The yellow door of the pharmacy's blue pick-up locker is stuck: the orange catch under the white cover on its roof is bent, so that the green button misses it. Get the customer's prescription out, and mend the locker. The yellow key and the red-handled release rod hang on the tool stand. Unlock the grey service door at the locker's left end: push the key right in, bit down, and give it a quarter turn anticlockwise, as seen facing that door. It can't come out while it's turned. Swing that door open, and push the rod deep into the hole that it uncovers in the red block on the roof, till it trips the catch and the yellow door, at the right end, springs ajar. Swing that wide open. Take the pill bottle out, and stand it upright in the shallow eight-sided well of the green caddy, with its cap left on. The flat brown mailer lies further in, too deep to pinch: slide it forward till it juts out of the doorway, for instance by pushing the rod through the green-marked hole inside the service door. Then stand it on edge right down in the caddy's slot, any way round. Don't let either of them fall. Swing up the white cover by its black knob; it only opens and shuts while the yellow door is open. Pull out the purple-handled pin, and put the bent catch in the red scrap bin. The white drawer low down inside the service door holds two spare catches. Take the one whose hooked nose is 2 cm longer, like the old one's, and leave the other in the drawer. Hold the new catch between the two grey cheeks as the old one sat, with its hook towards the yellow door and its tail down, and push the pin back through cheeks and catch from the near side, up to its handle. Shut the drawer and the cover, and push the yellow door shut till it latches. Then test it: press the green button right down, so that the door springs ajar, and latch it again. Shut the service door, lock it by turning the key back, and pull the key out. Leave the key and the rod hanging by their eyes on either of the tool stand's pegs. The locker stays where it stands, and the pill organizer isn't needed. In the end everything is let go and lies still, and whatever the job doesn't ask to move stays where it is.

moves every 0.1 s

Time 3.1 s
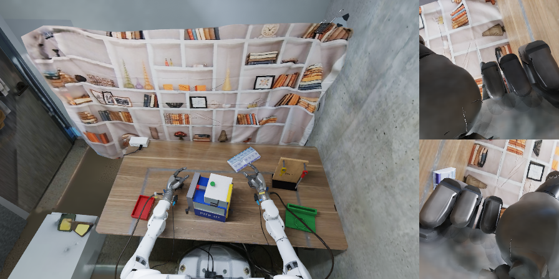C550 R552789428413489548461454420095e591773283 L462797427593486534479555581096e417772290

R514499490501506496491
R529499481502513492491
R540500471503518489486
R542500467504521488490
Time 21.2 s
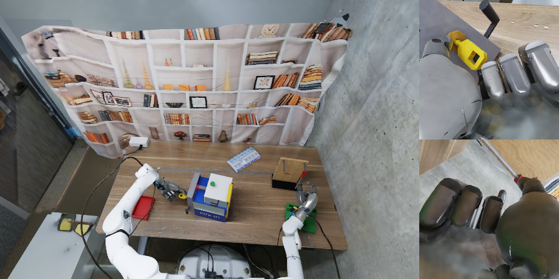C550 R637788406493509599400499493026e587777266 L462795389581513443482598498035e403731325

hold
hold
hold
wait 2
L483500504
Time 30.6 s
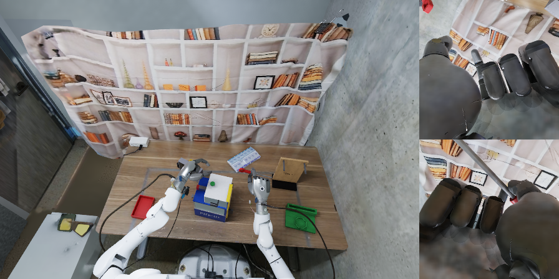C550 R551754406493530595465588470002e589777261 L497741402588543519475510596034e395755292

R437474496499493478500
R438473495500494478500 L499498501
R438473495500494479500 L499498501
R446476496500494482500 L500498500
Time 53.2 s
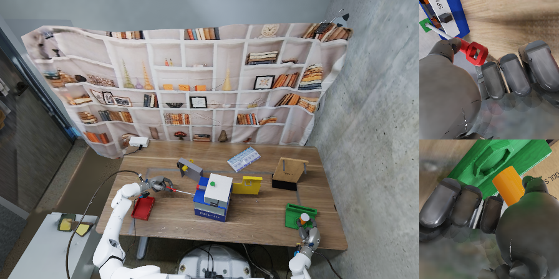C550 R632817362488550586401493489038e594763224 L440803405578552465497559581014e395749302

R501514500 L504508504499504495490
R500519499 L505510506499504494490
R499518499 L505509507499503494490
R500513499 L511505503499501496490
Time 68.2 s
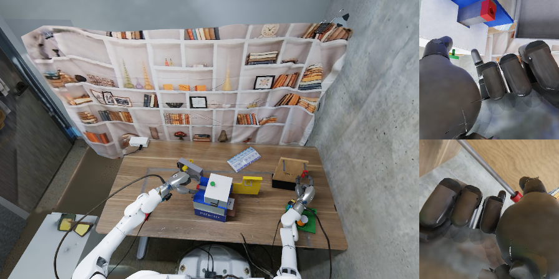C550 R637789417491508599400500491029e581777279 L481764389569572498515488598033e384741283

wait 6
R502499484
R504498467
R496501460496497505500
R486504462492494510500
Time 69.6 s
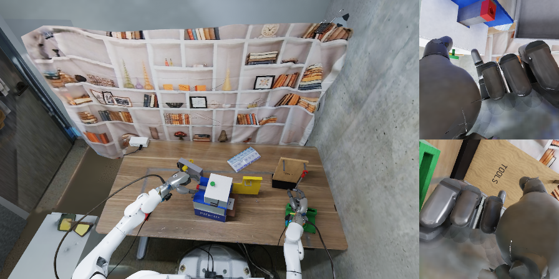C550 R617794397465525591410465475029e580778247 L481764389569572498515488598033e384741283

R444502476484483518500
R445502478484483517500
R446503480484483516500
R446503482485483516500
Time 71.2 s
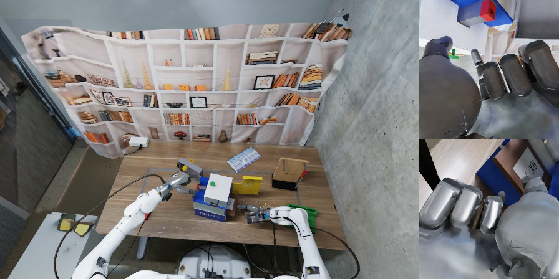C550 R540806375402516512484401502034e606764278 L481764389569572498515488598033e384741283

hold
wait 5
R491500501
R482501501
R477500500e502497504
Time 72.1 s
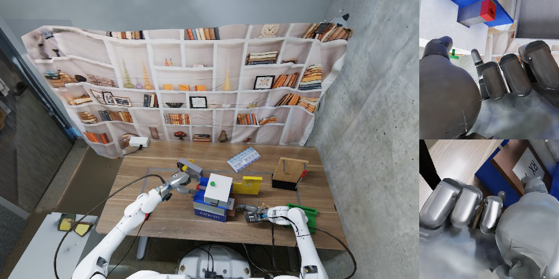C550 R536807376402516512484401502034e605765279 L481764389569572498515488598033e384741283

R480500500e508492504
R484504500
R482504499
R487500499500500501465e504495504
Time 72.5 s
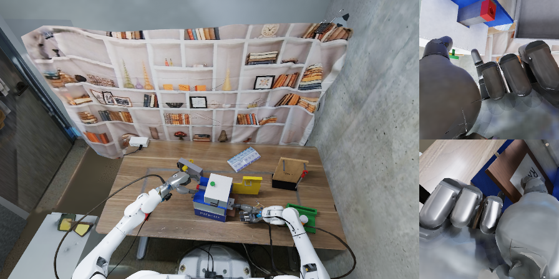C550 R530808377402516513484401502020e606764280 L481764389569572498515488598033e384741283

R494498499500500501465e507493502
hold
hold
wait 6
R512500498
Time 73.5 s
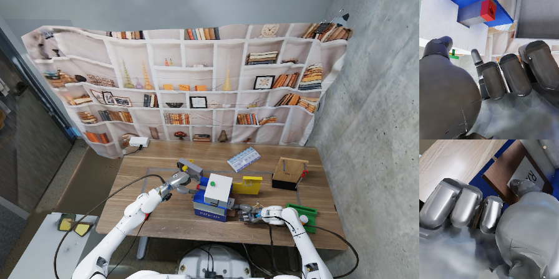C550 R530807377402515512485401502006e608761280 L481764389569572498515488598034e384741283

R525500496
R534500495e527474492
R536499496e530468492
R541498494
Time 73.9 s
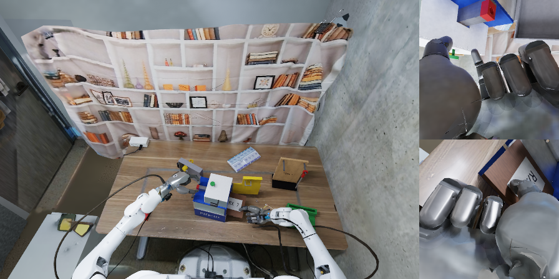C550 R541807374402516512485401502006e616754277 L481764389569572498515488598034e384741283

R544497492
R547493494504496494497
R546490496508492489497e523457493
R546484499513487483497e522451496
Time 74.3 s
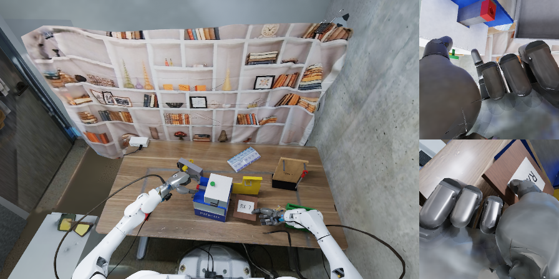C550 R561806369404527505473404494006e625739271 L481764389569572498515488598034e384741283

R547483498515482478497
R547479502517479476497
R547477505518478476497e508465489
R547477508518479477497e503486484
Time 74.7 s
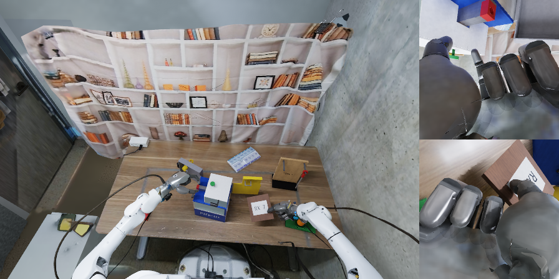C550 R582799370421560488448424462006e630722268 L481764389569572498515488598034e384741283

R545475511518480479497
R546474515519480479497
R547475516520481479497
R549477517520482478497e499516476
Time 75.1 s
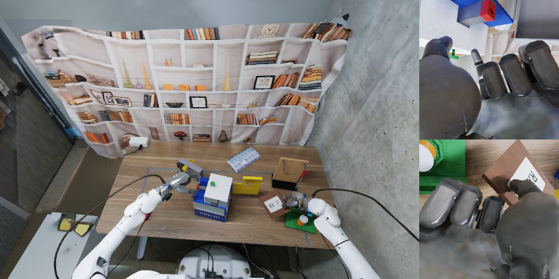C550 R602790375451586488443458429006e630722260 L481764389569572498515488598034e384741283

R550479517520483477497e498518478
R550483518520484477497
R553487517519484476497
R557499511515484474497
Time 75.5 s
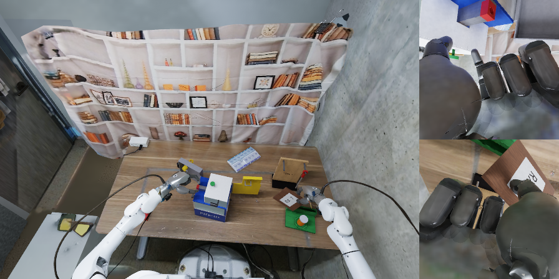C550 R622785381488599505456499410006e629727253 L481764389569572498515488598034e384741283

R560508506512485472497
R552517500506488477497e498506496
R544521495502490481497e498506500
R524512498501495490497
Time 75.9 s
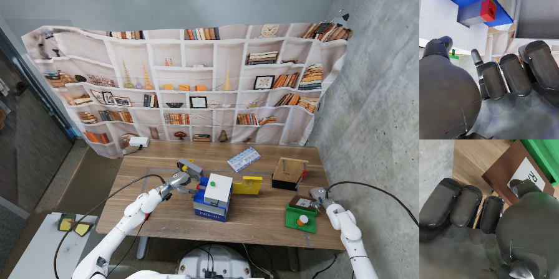C550 R641792381518598512475517405006e628728251 L481764389569572498515488598034e384741283

R508502499
R501497501
R501497501
R501497501
R501497501
R501497501
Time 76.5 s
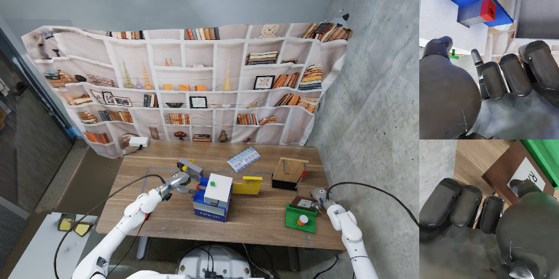C550 R642792380519597512476517404006e628728251 L481764389569572498515488598034e384741283

R501498501
hold
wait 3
R502505499500501500497
R503509498499502499497
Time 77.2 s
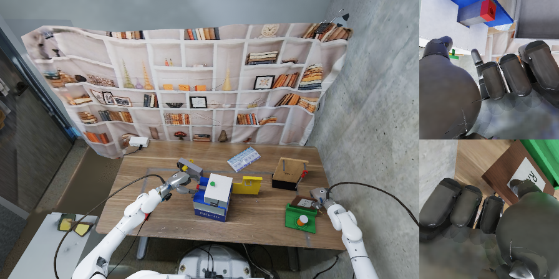C550 R643792381519597512475517405006e628728251 L481764389569572498515488598034e384741283

R502513498
R499513499
R499515500e497511500
R500517499e497513500
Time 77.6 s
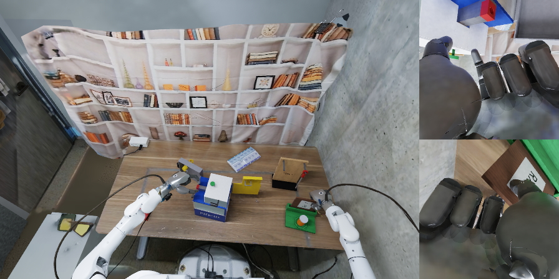C550 R643798380521597512474517405006e628730252 L481764389569572498515488598034e384741283

R498519499
R499520500
R501517500
R500513499
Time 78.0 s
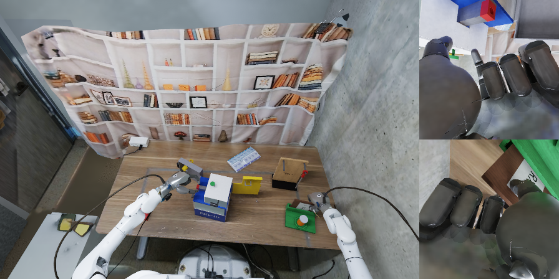C550 R643804380520597511474516405006e627732252 L481764389569572498515488598034e384741283

R500506500e498507500
R500502500e498506499
hold
hold
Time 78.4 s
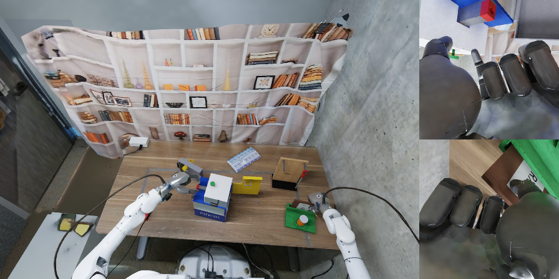C550 R643805380520597511474517405006e627734252 L481764389569572498515488598034e384741283

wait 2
R499501500500500500534
R499501500500500500534
R499500500500500500520
hold
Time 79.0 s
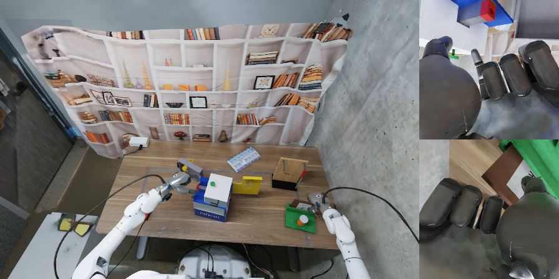C550 R643805380520597512474517405035e627734252 L481764389569572498515488598034e384741283

hold
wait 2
R497484497
R493467495
R479463496505496502500
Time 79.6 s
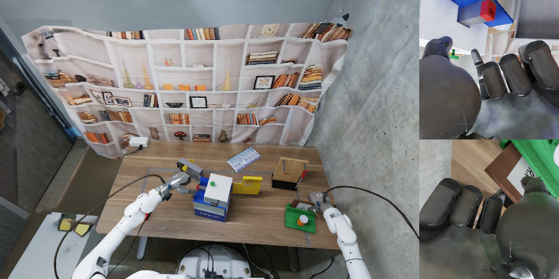C550 R640798379520597512475517405035e626734249 L481764389569572498515488598034e384741283

R466469495508492505500
R453480488509490507500
R446480488511489508500
R442482487511489508500
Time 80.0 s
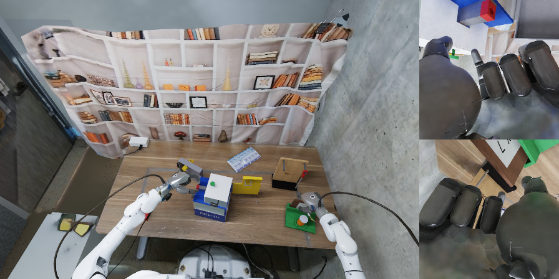C550 R621789376508596528486529405035e623738240 L481764389569572498515488598034e384741283

R442482486510489508500
R440483486510489509500
R440483486510490509500
R440485486510491509500
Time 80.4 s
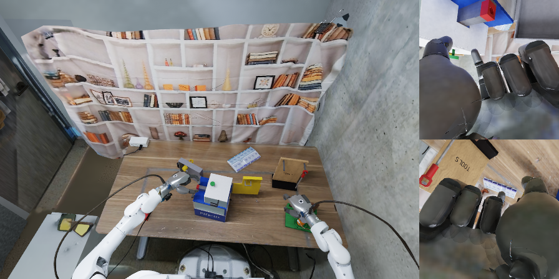C550 R598781372492590542495542409035e618743231 L481764389569572498515488598034e384741283

R438485485510491509500
R438486485510491509500e482517485
R437486485510491509500e481518487
R437485486511492509500
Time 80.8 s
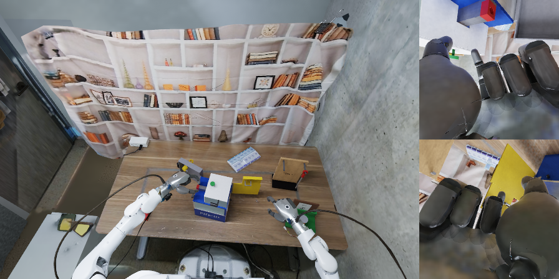C550 R573775367477581554500556417035e611749226 L481764389569572498515488598034e384741283

R436484486511492509500
R436485486511492509500
R436486487511493509500
R436487487511493509500
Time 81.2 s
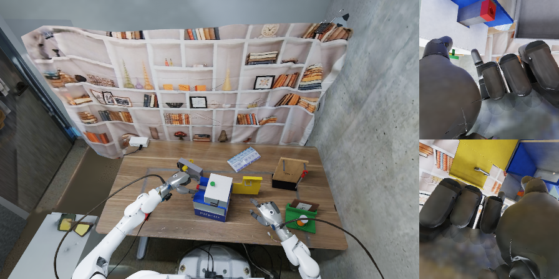C550 R549769363464568564501569428035e603755224 L481764389569572498515488598034e384741283

R435487488511493509500
R434489489510494508500
R434490490510494508500
R436490491509494508500
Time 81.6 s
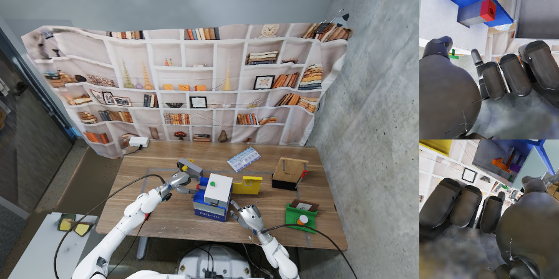C550 R524765360453553571500580440035e595764226 L481764389569572498515488598034e384741283

R441493494507495507500
R450498498505496505500
R457501502504497504500
R469506510502499503500
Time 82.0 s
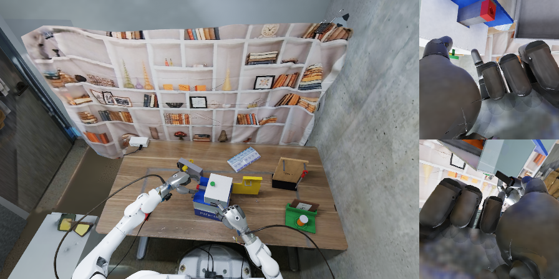C550 R506764361448545572498584446035e586771232 L481764389569572498515488598034e384741283

R477510516
R489507512500499501463
R496502505500499500463
R499503501500500499490
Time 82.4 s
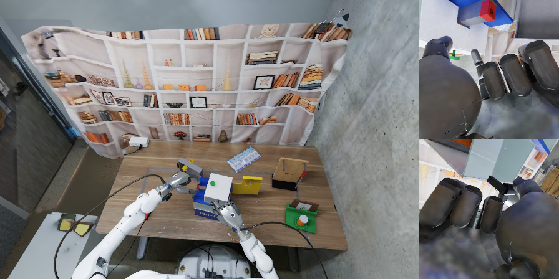C550 R502765365447543573497585447013e583774236 L481764389569572498515488598034e384741283

R499505500500500499489
R499505500499500499489
R499505500
R499504500
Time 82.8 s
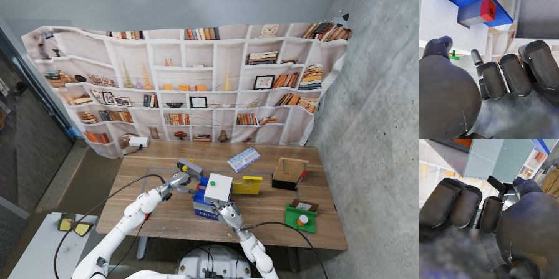C550 R502765365447543573497585448013e583774236 L481764389569572498515488598034e384741283

R499504500
R499504500
R499504500
R499504500
R499504500
R499504500
R499504500
R499504500
R499504500
R499504500
R499504500
R501489508496499500490
R503474515492499500490
R505463527491500499490
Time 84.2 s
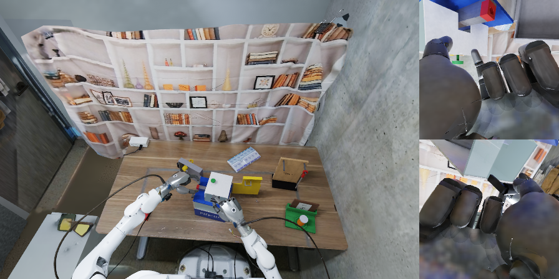C550 R503758369445548569496580441014e583775241 L481764389569572498515488598034e384741283

R507460533490500498490
R508463540490500498490
R510466545490500498490
R511473550489500498490
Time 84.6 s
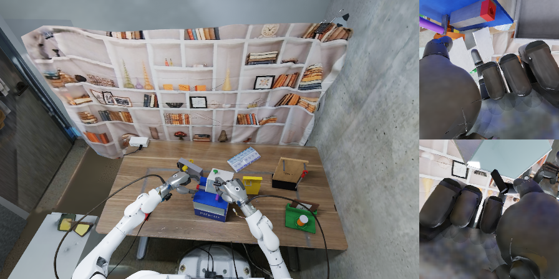C550 R507743384445558560496570429014e582779260 L481764389569572498515488598034e384741283

R512477553489501499490
R512485556489501499490
R513491557489500499490
R512499554490500499490
